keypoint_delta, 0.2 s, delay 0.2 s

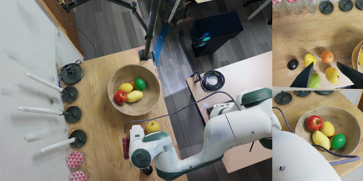R 7 958 -118, -3 100 3, -10 -4 99, 83. Camera 1107, 0 98 18, 100 0 0

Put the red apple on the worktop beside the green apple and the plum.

R477490553521496489494504494
